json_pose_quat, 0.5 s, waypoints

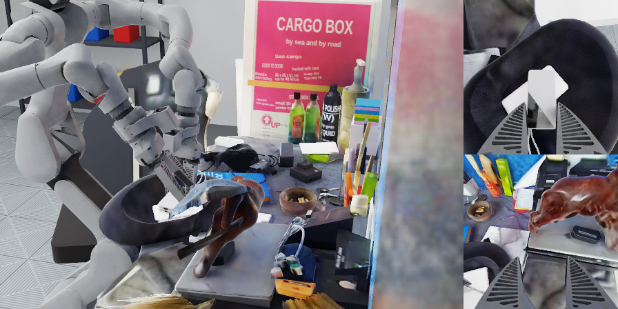R 527 -387 206, 56 11 -82, 18 -98 0, 85. L 423 -164 79, -9 -13 -99, -99 15 7, 56. Camera 976 -1603 836, -24 89 -38, 97 26 0
{"right": {"position": [0.527, -0.387, 0.206], "rotation": [0.029, -0.950, -0.087, -0.300], "gripper": 0.085}, "left": {"position": [0.423, -0.164, 0.079], "rotation": [0.076, 0.651, -0.755, 0.018], "gripper": 0.056}}

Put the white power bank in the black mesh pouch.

{"right": {"gripper": 0.086}, "left": {"position": [0.426, -0.164, 0.069], "rotation": [0.073, 0.650, -0.756, 0.021], "gripper": 0.049}}
